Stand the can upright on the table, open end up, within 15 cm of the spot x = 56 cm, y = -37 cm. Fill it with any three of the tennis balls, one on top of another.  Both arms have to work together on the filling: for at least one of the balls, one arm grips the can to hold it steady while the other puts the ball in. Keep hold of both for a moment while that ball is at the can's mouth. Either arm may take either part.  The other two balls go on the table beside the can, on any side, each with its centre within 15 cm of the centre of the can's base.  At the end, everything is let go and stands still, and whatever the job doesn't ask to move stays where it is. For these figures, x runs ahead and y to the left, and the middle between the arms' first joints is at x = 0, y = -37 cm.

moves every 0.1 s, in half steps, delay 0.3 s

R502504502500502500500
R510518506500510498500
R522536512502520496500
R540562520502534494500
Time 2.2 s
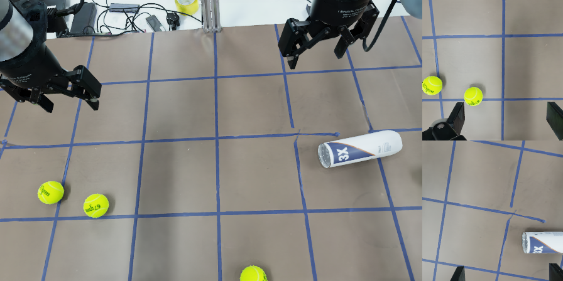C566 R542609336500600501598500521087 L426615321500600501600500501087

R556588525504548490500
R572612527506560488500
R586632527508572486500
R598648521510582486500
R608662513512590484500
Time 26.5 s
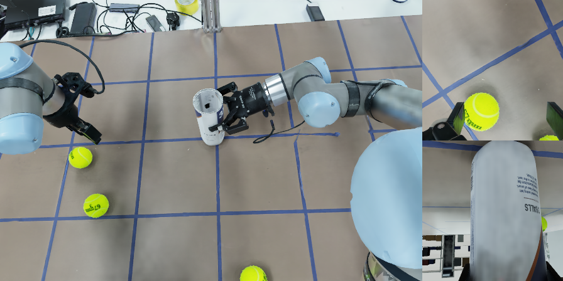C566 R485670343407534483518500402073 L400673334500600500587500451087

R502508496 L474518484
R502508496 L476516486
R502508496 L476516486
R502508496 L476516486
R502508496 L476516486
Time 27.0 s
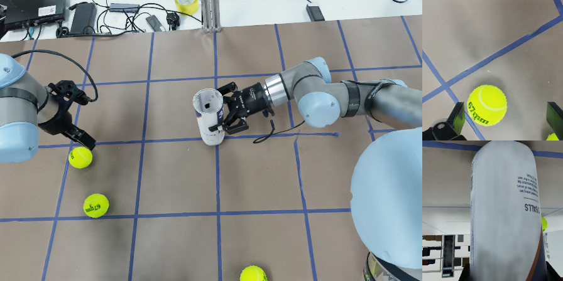C566 R485670343407534483518500402073 L395677331500600500587500451087

R502508496 L478514488
R502508496 L480514488
R502508496 L482512490
R502508496 L484512490
R502508496 L486510490
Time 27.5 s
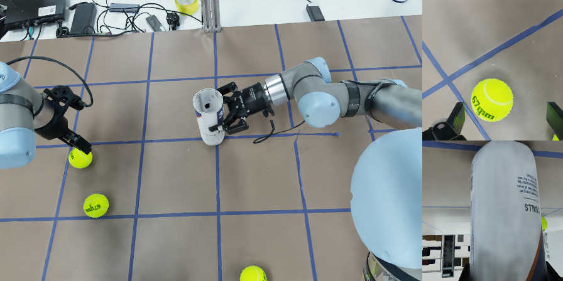C566 R485670343407534483518500402073 L391679329500600500587500451087

R502508496 L488510492
R502508496 L488508492
R502508496 L490508494
R502508496 L490506494
R502508496 L492506494
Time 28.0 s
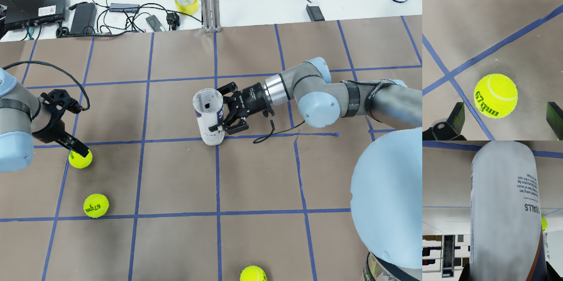C566 R485670343407534484518500402073 L389681328500600500587500451087

R502508496 L492506494
R502508496 L494506494
R502508496 L494506496
R502508496 L494506496
R502508496 L494506496
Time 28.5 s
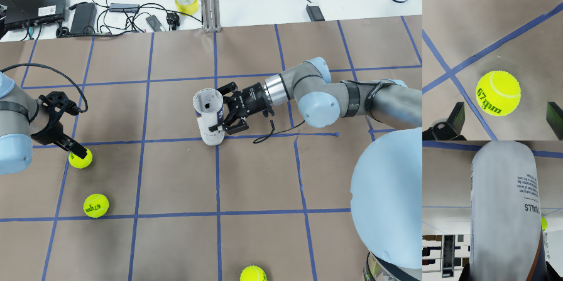C566 R485670343407534484518500402073 L388681327500600500587500451087

R502508496 L494506496
R502508496 L494506496
R502508496 L494506494
R502508496 L494506494
R502508496 L494506494
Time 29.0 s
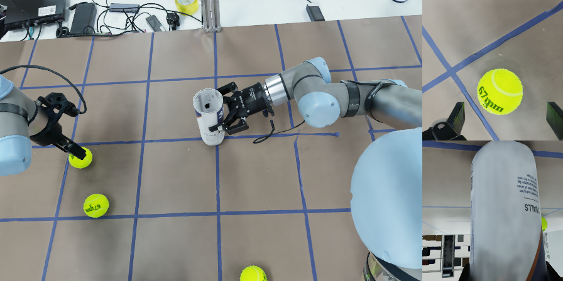C566 R485670343407534484518500402073 L387682327499600500587500451087

R502508496 L496504496
R504508498 L498504498
R502508498
R502508496
R502508496
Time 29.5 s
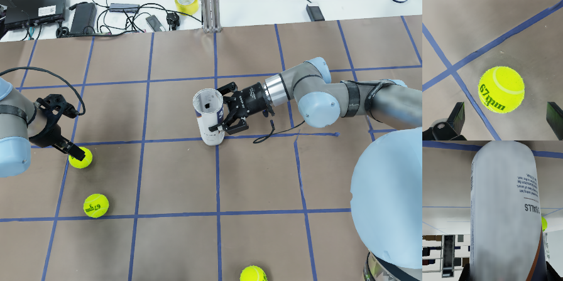C566 R485670343407534484518500402073 L386683326499600500587500451087

R502508496
R502508496
R502508498
R502508498
R502508498
R502508498
R502508496
R502508496
R504508496 L498510500
R502508496 L498522500
R502508496 L498534502
R502508496 L498540502
R502508496 L500544502
R502508496 L500546500
R502508496 L500536500
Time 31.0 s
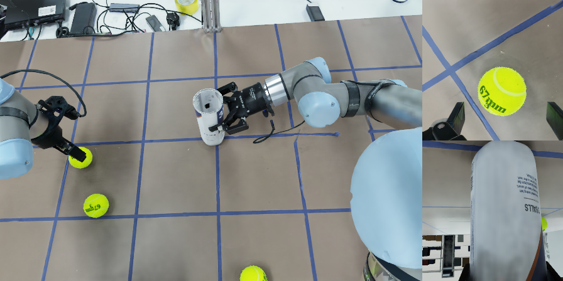C566 R485670343407534483518500402073 L386685326500600500587500451087

R502508496 L500534500
R502508496 L500532500
R502508496 L500530500
R502508496 L500530500
R502508496 L500528500
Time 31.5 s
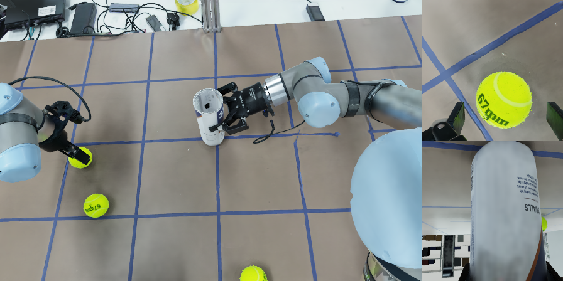C566 R485670343407534483518500402073 L385691326500600500587500451087

R502508496 L500528500
R502508496 L500522500
R502508496 L500516500500500498460
R502508496 L500510500500500498460
R502508496 L500508500500500498460
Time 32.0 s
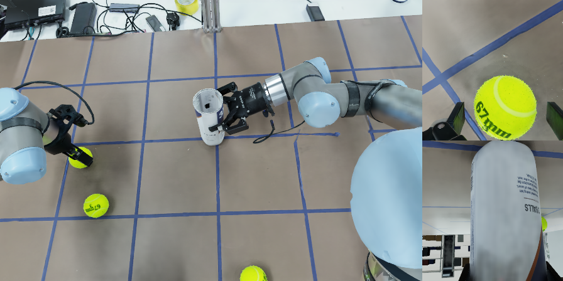C566 R485670343407534483518500402073 L385695326500600500587500451087

R502508496 L500506500
R502508496 L500504500500500500460
R502508496 L500504498500500500460
R502508496 L500490498500500500460
R504508498 L500478498500500500460
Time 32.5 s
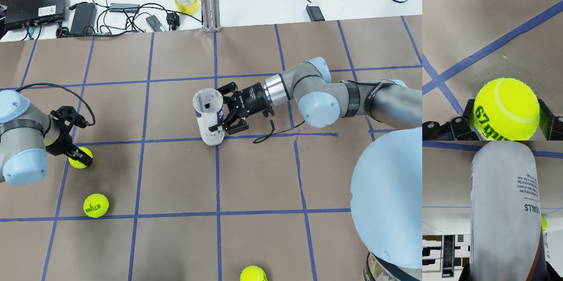C566 R485670343407534483518500402073 L385697326500600500587500451066

R504508498 L500466498
R502508496 L500456500
R502508496 L500460504
R502508498 L500470504
R502508498 L500480502
